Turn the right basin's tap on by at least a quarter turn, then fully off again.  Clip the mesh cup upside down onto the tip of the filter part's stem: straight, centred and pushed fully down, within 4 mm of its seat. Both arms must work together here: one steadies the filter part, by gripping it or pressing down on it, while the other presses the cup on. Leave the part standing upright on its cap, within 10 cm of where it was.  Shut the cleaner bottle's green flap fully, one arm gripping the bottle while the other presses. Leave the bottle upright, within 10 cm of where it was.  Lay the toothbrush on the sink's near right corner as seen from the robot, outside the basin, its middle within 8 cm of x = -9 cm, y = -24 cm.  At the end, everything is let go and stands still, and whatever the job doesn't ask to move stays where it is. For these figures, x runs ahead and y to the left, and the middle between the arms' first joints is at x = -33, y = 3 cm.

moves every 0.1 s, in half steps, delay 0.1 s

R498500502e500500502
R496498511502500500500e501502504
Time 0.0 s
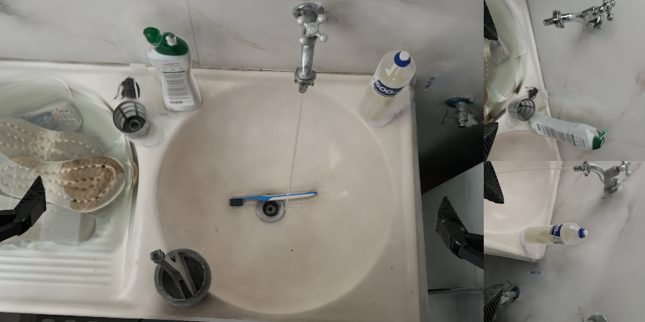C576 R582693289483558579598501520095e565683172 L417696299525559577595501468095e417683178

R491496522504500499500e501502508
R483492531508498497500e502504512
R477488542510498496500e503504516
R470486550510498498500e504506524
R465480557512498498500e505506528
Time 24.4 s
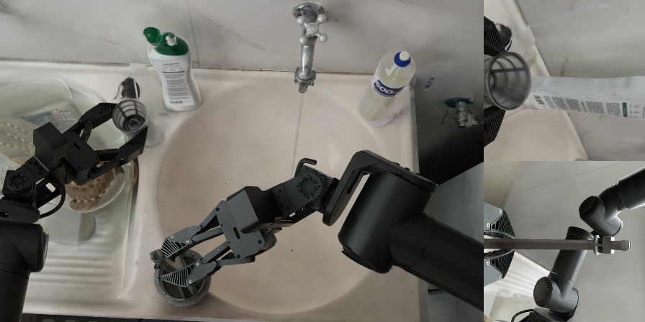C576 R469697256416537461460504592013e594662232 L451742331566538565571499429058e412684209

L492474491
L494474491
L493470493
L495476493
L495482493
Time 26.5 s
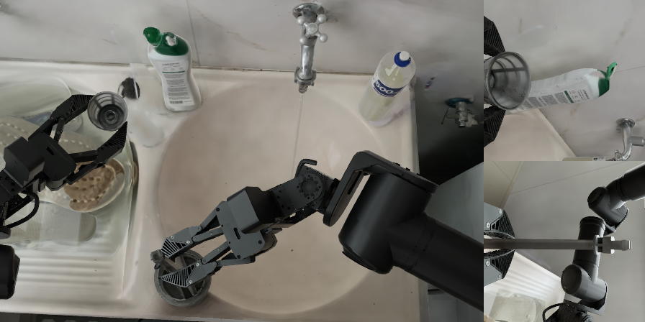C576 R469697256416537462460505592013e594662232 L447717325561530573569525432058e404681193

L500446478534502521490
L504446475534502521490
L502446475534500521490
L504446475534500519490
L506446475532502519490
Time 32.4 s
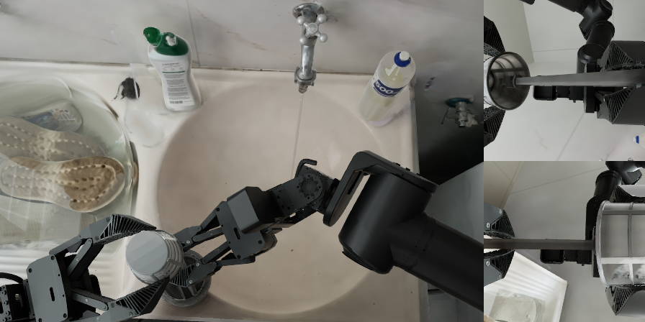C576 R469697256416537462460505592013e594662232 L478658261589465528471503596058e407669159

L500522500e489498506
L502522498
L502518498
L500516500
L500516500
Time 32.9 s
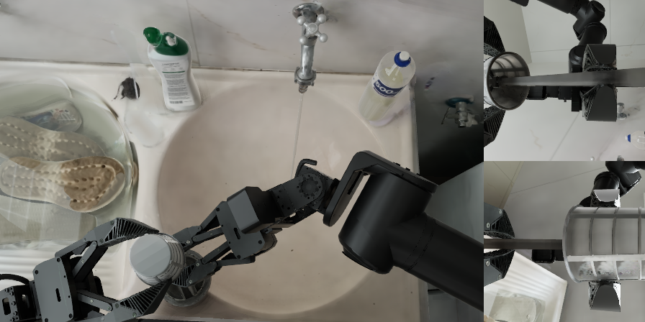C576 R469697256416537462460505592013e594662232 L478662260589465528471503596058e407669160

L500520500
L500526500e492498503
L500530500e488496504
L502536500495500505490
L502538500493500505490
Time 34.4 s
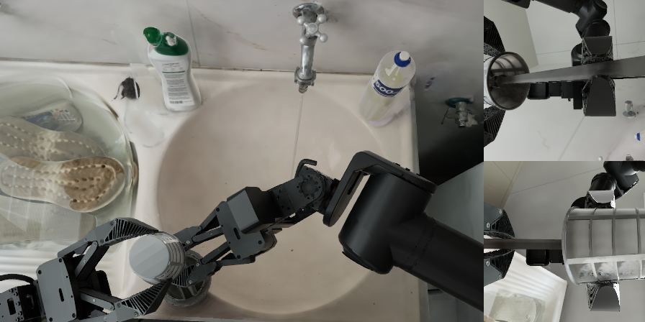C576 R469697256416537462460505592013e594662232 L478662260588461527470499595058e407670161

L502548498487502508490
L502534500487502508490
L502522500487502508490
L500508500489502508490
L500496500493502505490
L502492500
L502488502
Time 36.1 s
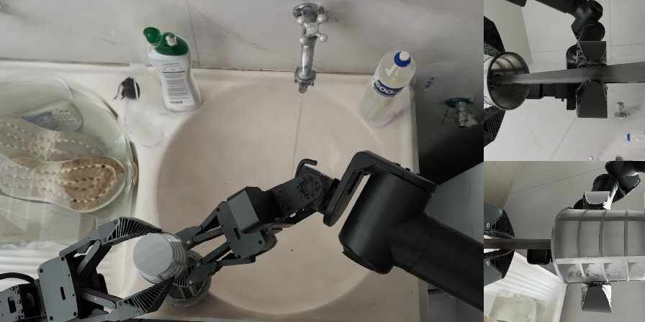C576 R469697256416537461460505592013e594662232 L479664261589464528471502596058e406670161

L502522498
L502526498
L502532498494500503490
L502534498494500503490
L502534498493502505490e492496501
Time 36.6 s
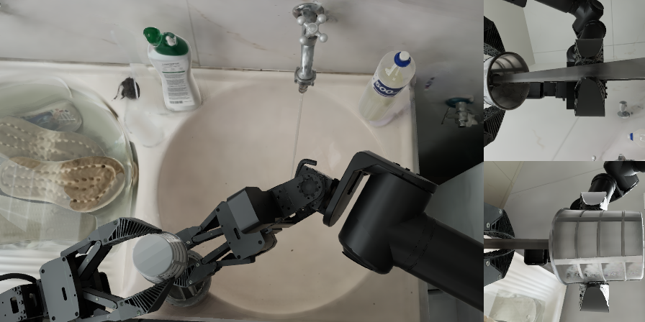C576 R469697256416537461460505592013e594662232 L478664261588462528470501595058e407671162

L504534497493502505490e488494502
L504534497491502506490
L504534497491502506490
L504534497491502506490
L504532497491502506490
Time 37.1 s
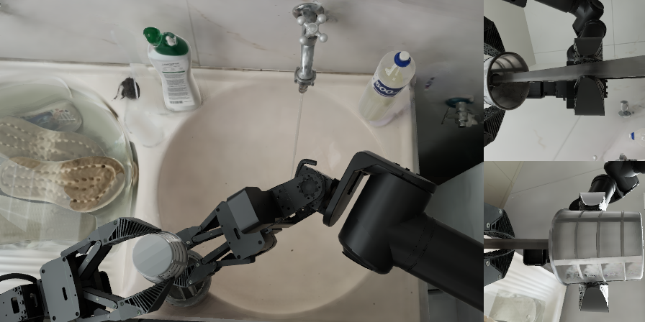C576 R469697256416537461460505592013e594662232 L478664261588462528470500595058e406670162

L504532497491502506490
L504532497491502506490
L504520497491502506490
L502508500491502506490
L502502498493502505490
L502494498
L502496498
L502496498
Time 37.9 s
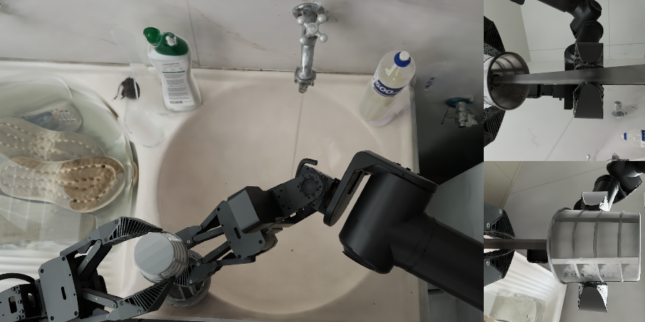C576 R469697256416537462460504592013e594662232 L479664261590466529471504596058e404669161

L500496498
L500496498
L500496498
L500496498
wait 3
L500506500
L502514498
L502522500496500503490
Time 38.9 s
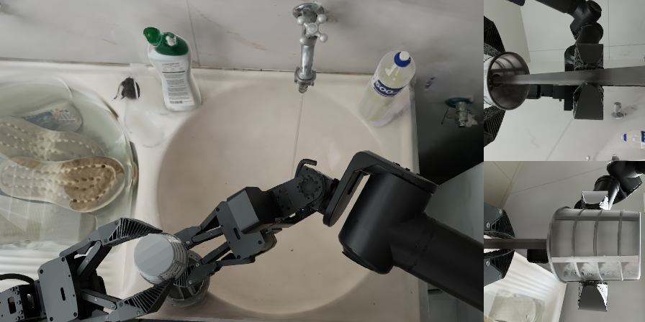C576 R469697256416537461460505592013e594662232 L479664261589465528471503596058e404669161

L502528500495500505490
L502528500495500505490
L502532500493500505490
L502536500493502505490
L502540500491502506490
L502544500491502506490
L502548500489500508490
L502548500489500508490
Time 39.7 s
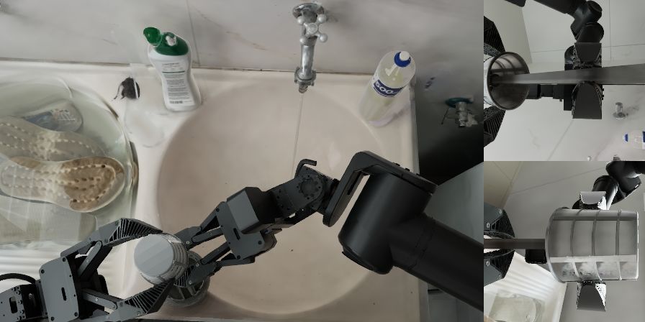C576 R469697256416537462460505592013e594662232 L479665261589465528471503596058e404669162

L502548498489500508490
L502546498489502508490
L502546498489502508490
L502546498489502508490
L502546498489500508490
L502546498489500508490
L502546498489502508490
L504546497489502508490
L504546497489502508490
L502528500493500505490
L502512500496500503490
L502504500
L500498500500500500490
hold
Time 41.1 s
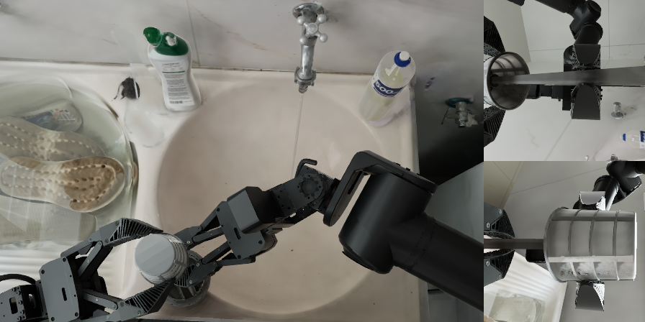C576 R469697256416537461460505592013e594662232 L479665261590466528471504596058e404669161

hold
hold
hold
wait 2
R500500500500498500535 L500500502500500500536
R500500500500498500535 L502500502500500500536
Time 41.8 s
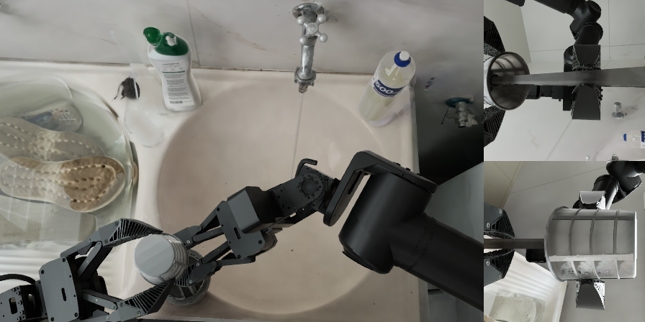C576 R469697256416538462460505592016e594662232 L479665261589465528471503596061e404669161

R498498498500500500530 L500502500500500502533
R497498496500500500514 L500504500498500502517
R500498498 L500504500498500502505
L500504500
hold
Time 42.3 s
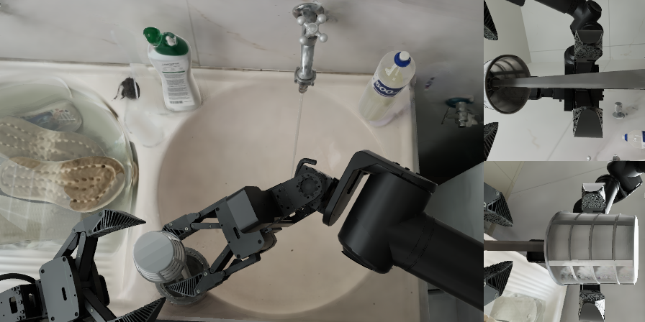C576 R469697256416538461460505592047e595661232 L479665261590466528471503596095e404668161

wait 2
R524490510 L472502490
R548478522 L446500483
R559476539502506502500 L430506491498496502500
R560478545502510502500 L427508502497494505500
R555484539502510500500 L432510505497494507500
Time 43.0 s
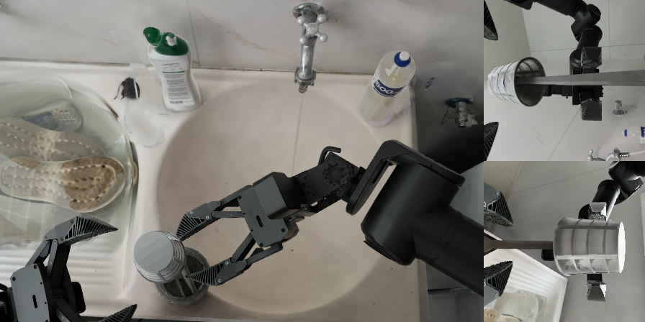C576 R479693262415537463462505593047e600658230 L466665259589467530470504595095e400664160

R537498540502516500500 L446512529498492511500
R521508539502522500500 L458514554496488515500e467488520
R516514536500524500500 L462512563497486517500e464490526
R511508518500514502500 L476506536498492511500
R510508521502514502500 L478506538498492511500
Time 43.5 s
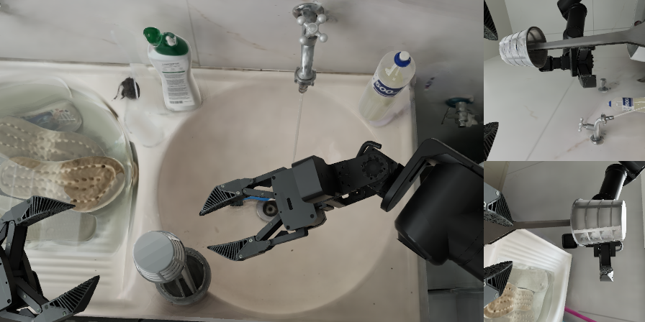C576 R486694270410537478477504597047e605655225 L456668269589478539461503592095e393661162

R510510533502522502500 L473512555496488513500
R514510536502524500500 L466510566496486515500
R509506519500514500500 L479506542497492509500
R507506519500514502500 L485506543498492511460
R509510531502522502500 L484512560494486513460
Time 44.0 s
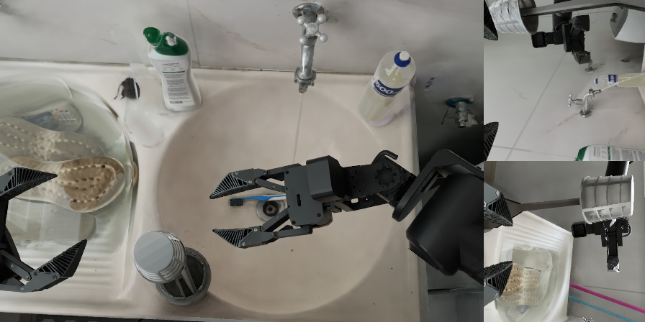C576 R488696278407537494494502600047e607655221 L450671282587489548452503588090e389660167

R512512535502524502500 L481508570494486515460
R507506517500514500500 L491502542497492509460e478490524
R505506517500514500500 L497502545495492509460e476490526
R503508532502520502500 L500514559490488512460
R506514536500524502500 L501510569492486515465
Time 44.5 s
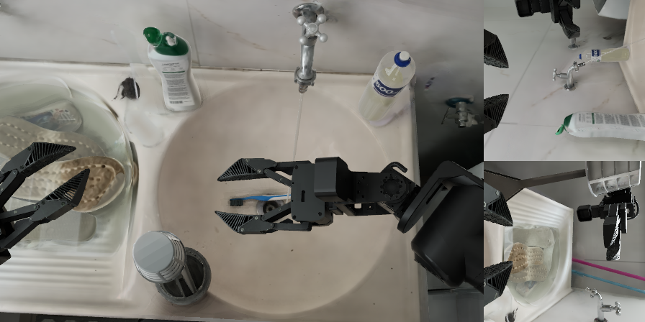C576 R490699286408537511512500599047e608656218 L447675297581502559441503581021e384659174

R501508520500514502500 L503502542497492509479
R497506519500514500540 L511502541495494507492
R497508533502522500540 L512512561489488510500
R495508533500522502539 L516504570490486512500
R495506517500512502522 L513498540495492507500e482492539
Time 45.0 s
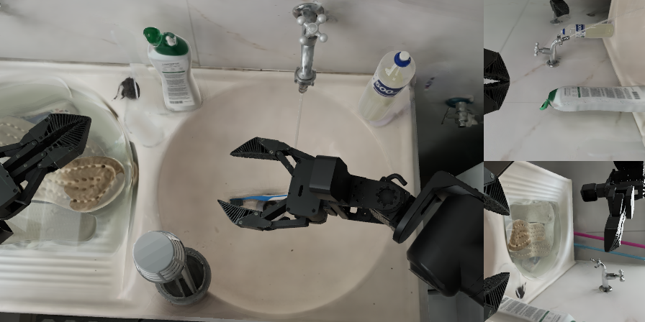C576 R490702294411536528530500596084e607658216 L448678312572515567432503573000e380659184

R491506520500514502510 L515498540497494507500e483492543
R491510534500522500500 L514512559492488512500
R488510535500524502500 L518510570490486512500
R489502518500514502500 L515498544495494507500
R489506518500514500500 L515498544495494507500
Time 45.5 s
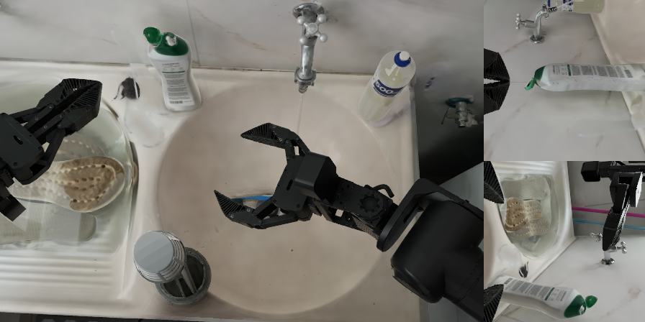C576 R488704300416536541544500590095e604662216 L451680324565525572425501567000e377659198

R489508532502520502500 L510510561489486510500
R483508533500522502500 L518504572490486512500
R489506520500514500500 L514494546497494507500
R485506529500520502500 L511488518
R484514549500532502500 L503498504
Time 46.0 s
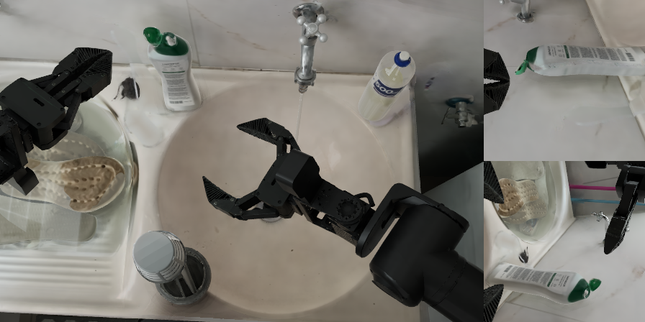C576 R486707309425536556560499580095e597668216 L452682335556534575420500560000e379660210

R476518551500536502500
R476516553500536502500
R473514547501532504500
R478512538500526502500
R483510529498522502500
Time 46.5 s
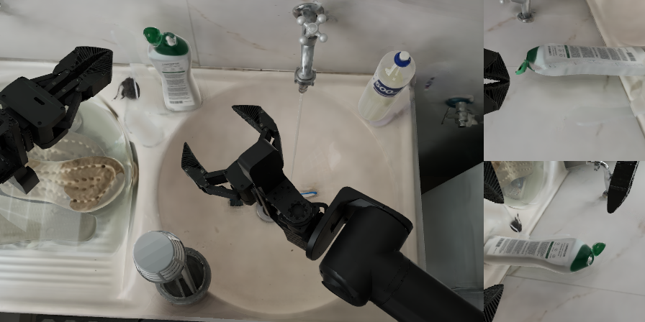C576 R482711322446535576581499558095e584676217 L453682335556534575420500560000e379660210

R488506516500512502500
R490506516500510502500
R495506519500512500500
R490504516500512500500
R494504513500510500500
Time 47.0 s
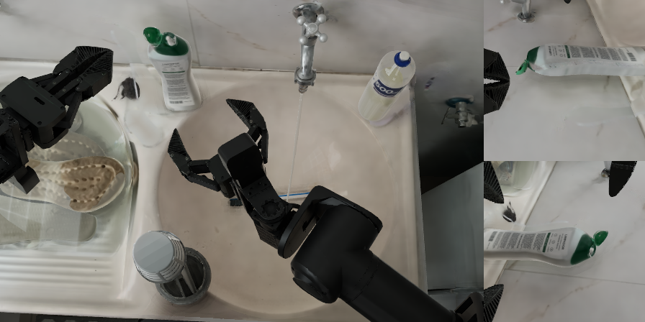C576 R480713326454535582587500549095e576680218 L453682335556534575420500560000e379660210

R494504511500508500500
R496504511500506500500
R496502511500506500500
R498502512502508500500
R498500511502506500500
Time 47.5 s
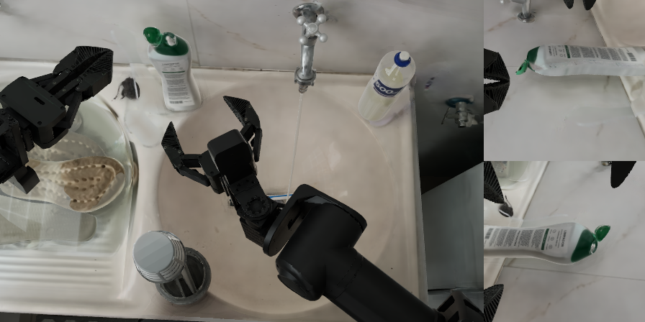C576 R479714329460535585590499543095e571681219 L453682335556534575420500560000e379660210

R499500504
hold
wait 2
R489508520 L508508509500500500504
R476520536 L513516518
R467522548 L518520521498500500500
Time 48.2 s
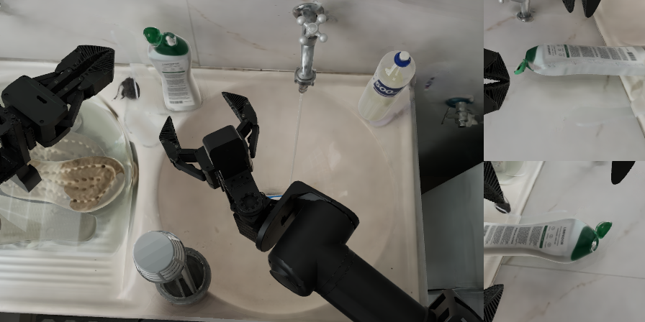C576 R477716333461534585591499542095e567681221 L454684337556534575420500560000e380661211

R469518548 L516516522
R479508534 L511510514
R482506527e488486535 L508510511
R484508527e490484536 L508512511498500502500
R488506528 L508512511
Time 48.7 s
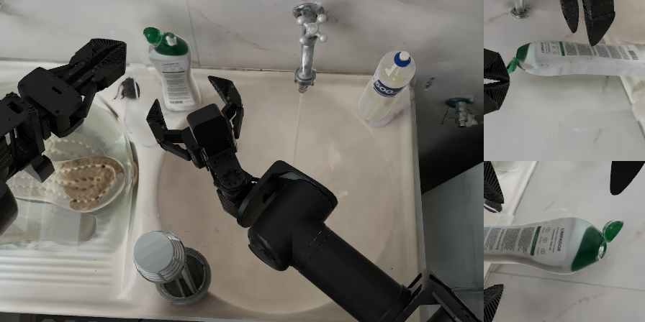C576 R472720342461535585591499542095e560680228 L457687341556535575420500560000e383664215

R489504522 L506508509
R490504512 L503506506
R493502509 L505506507
R491500510e500486522 L505506507
R494502511e502484526 L505508507
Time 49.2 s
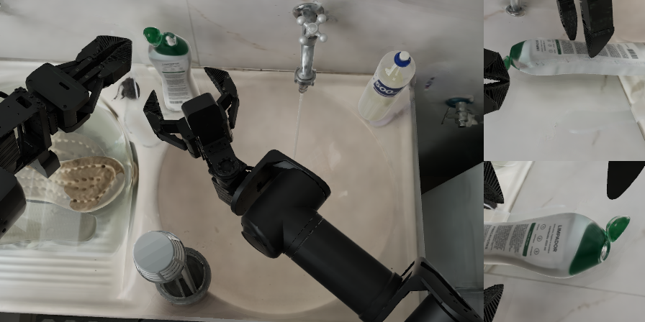C576 R470722345461535585591500542095e557678232 L458689343556536575420500560000e385665218

R496502515 L505506507
R498502512 L505506507
R493502509 L505506507
R495500505500500502494 L503504506
R496500503500500502494e502494510
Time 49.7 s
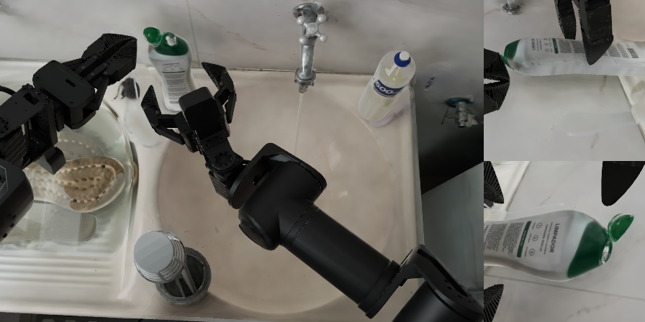C576 R469722348461534585591499542094e556676236 L460690344556536575420500560000e387666219

R498498500500500500494e506494509
R502498502500500498487
R502498502500500500487
R500500500500500500487
R500500500500500500487
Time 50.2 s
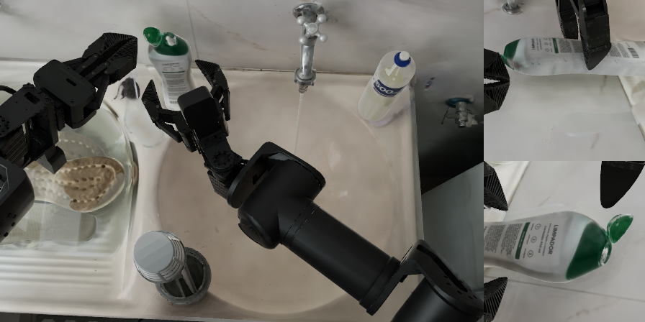C576 R469722348461534585591500542078e556675237 L460690344556536575420500560000e387666219

R502500500500500500487
R502500500500500500487
R500500500500500500487
R498500500500500500487
R498500500500500500487
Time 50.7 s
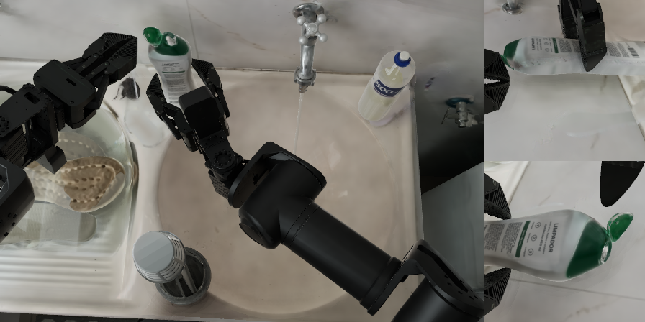C576 R469722348461534585591500542059e556675237 L460690344556536575420500560000e387666219

R500500500500500500487
R500500500500500500487
R500500500500500500487
R500500500500500500487
R500500498500500500494
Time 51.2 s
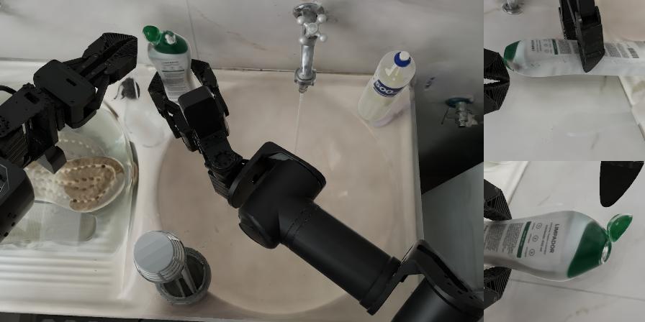C576 R469722348461534585591500542052e556675237 L460690344556536575420500560000e387666219

R500500498500500500494
R500500500500500500494
R500500500500500500504
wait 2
L514496500
L528490499
L536478500
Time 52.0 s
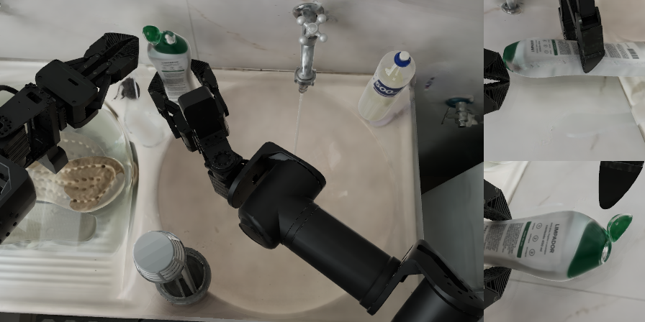C576 R469722348461534586591500542052e556675237 L462690345556536575420500560000e388667220

L533472501
L538468500
L538474500
L540486499
L538494500
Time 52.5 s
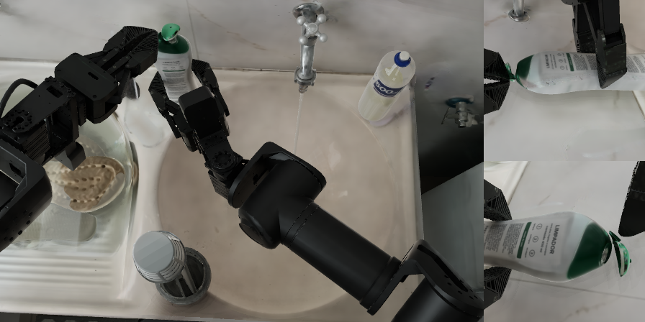C576 R469722348461534586591499542052e556675237 L470685345556536575420500560000e391668224

L526498500
L512508500
L504514501
L504514499
L502516498
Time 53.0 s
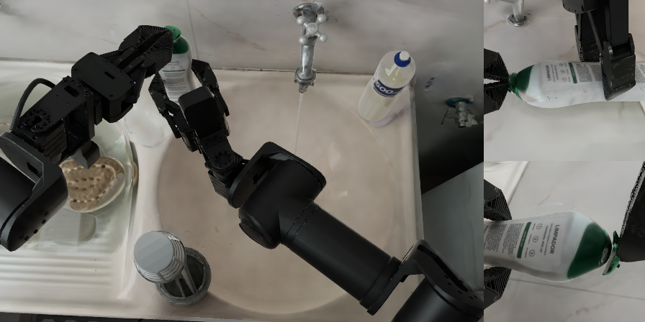C576 R469722348461534586591499542052e556675237 L474686345556535575420500560000e393670225

L501518496
L499520496e496496501
L499524494e496496501
L497530494494500503500
L497532494494500503500
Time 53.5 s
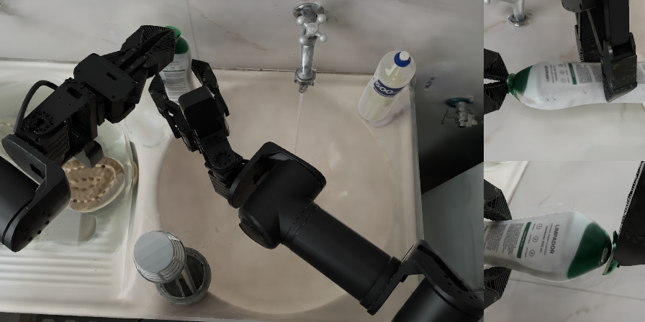C576 R469722348461534586591499542052e556675237 L474687346556533576420500560000e393670225

L497532494494500503500
L497530492494500503500
L497530492492500503500
L497530492492500503500
L496530490494500503500
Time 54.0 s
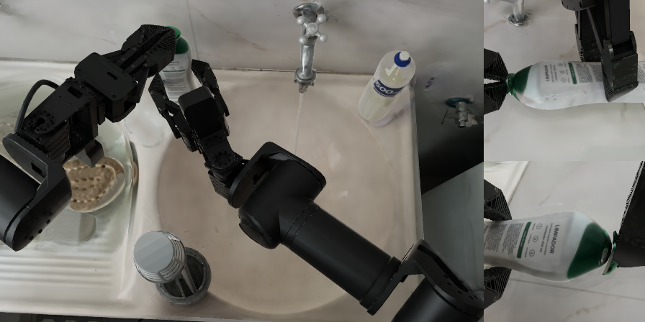C576 R469722348461534585591499542052e556675237 L474687346557533575420499560000e393670225

L496530490494500503500
L496530490494500503500
L496530490492500503500
L496530490492500503500
L497510494492500503500
L497488496494500503500
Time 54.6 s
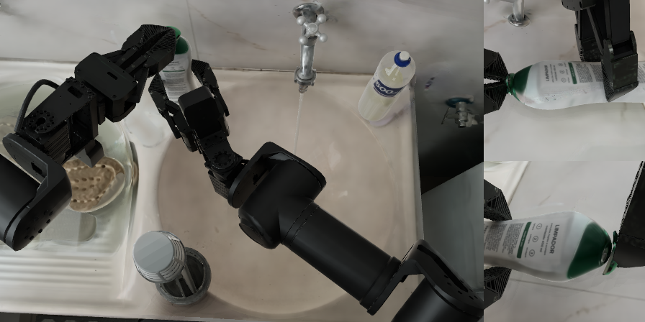C576 R469722348461534585591499542052e556675237 L474687346556534575420500560000e393669225

R500500500500500500534 L494470491496500503540
R500500500500500500534 L492454489500500500540
R502500502500500500528e508490513 L477456473502498500540
R502502502500500500512e511490514 L466474453502498502540
R521498478491498493500 L460490440500500502540
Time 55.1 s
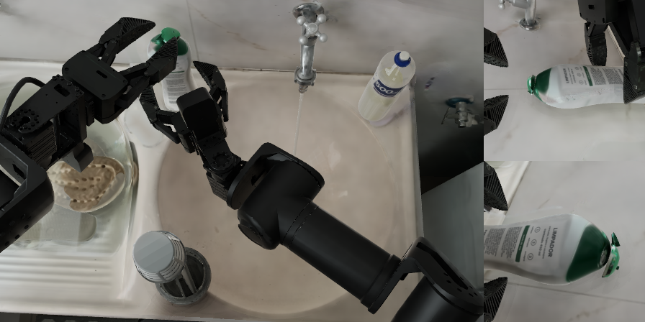C576 R468722348460534585591500542085e559674237 L471679340556536575420500560049e389666223

R528496451480498491500 L461492438498500500540
R535488441480496489500 L464492445498500500531e453466447
R537492439478494489500 L468494453500500502519e457464450
R536492447482494491500 L471498460500500502508
R543504456486486490500 L474498456
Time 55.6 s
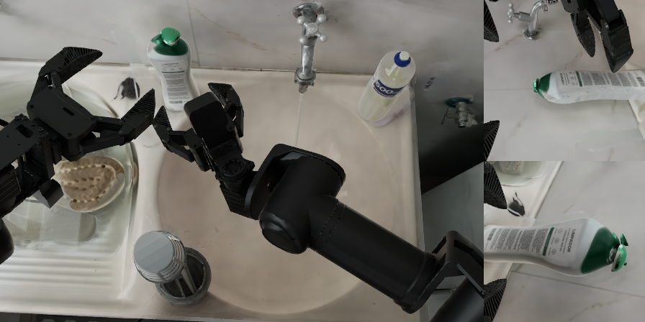C576 R476721333461553576589499546085e571671237 L463677327556536575420500560094e379660210

R552522457486480488500 L472494452
R554524471490484488500 L477496459
R548526470490482489500 L488500478
R551532463488476488500 L497502492
R552530473492482489500
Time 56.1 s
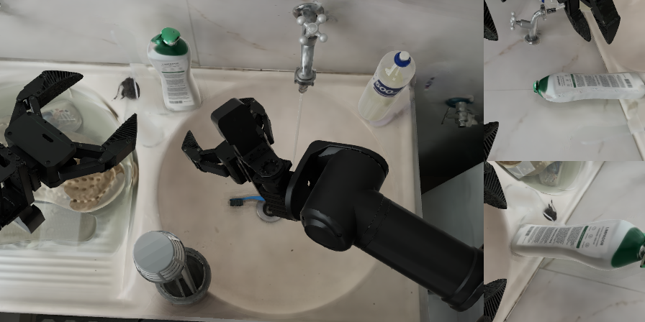C576 R487727324453564561578497563085e583666237 L459676320556536575420500560094e375656202

R553528475492482489500
R553534463490478488500
R552528473492482489500
R550528473490482489500
R555532466490478488500
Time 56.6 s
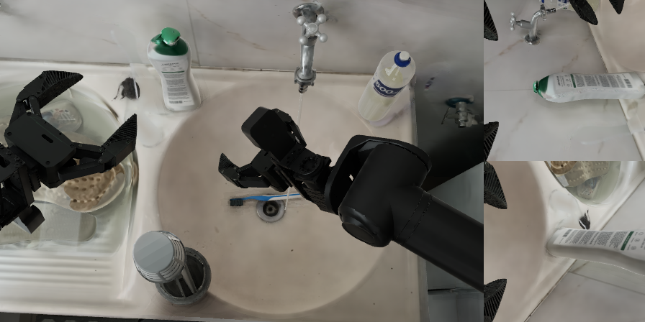C576 R498734316449572547565496576085e593659237 L459676320556536575420500560094e375656202

R553528475492482489500
R552530473492482489500
R555534466490478488500
R552528473490484489500
R551530477492482489500
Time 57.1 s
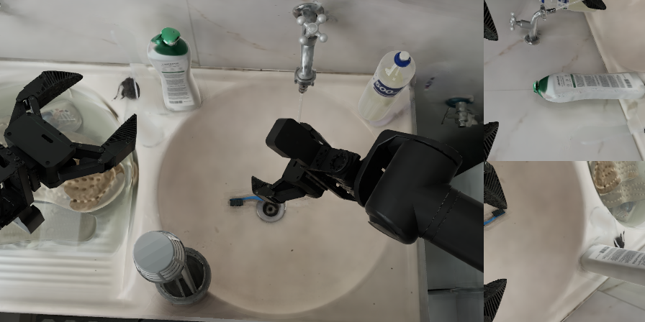C576 R511741309449580532549496587085e599653237 L459676320556536575420500560094e375656202

R552540471492476487500
R543534477494484489500
R535540478496482487494
R534552474495474485494
R525540482494484491487
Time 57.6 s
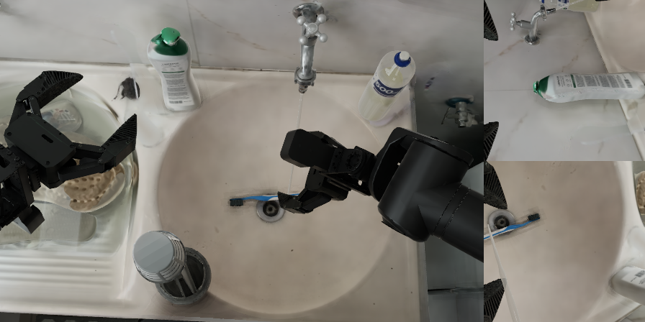C576 R521751303454587518529496596082e599650239 L459676320556536575420500560094e375656202

R516544485498482488487
R514558486501474484487
R505544483498482490487
R502540489500486490487
R503546493504482487487
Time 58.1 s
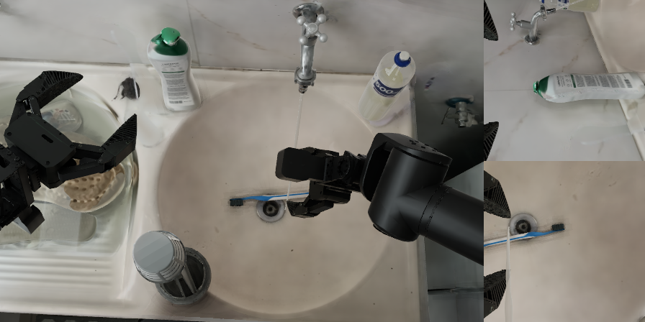C576 R524762301462592512513492599063e594652242 L459676320556536575420500560094e375656202

R498550486500482490487
R500530490499490494487
R503524493501492494488
R503526495501490494492
R501526492499490496495
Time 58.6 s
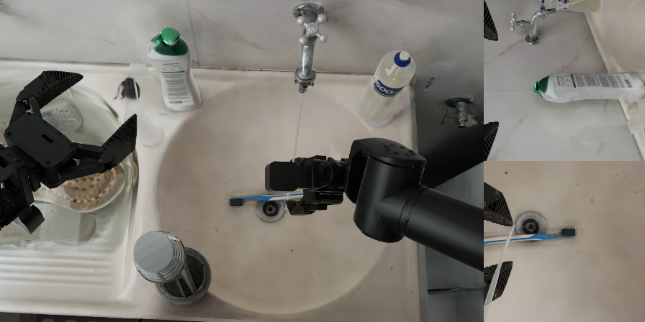C576 R523770299468594509500490600044e589654245 L459676320556536575420500560094e375656202

R503522493499494496500
R505518495499496496500
R503516493499496496500
R503516493499494496500
R503514493
